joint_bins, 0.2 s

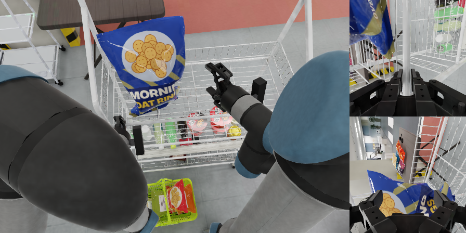R joints -205 -66 146 -232 -47 72, 536 -167 1071, 88 34 -34, -32 -10 -94, 85. L joints -222 -51 146 -222 -62 59, 495 140 888, 70 0 -71, -71 2 -70, 13. Camera 152 1 1651, 42 -7 -91, -15 -99 1

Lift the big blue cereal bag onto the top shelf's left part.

128 128 128 128 128 128 254 131 129 125 127 126 130 0
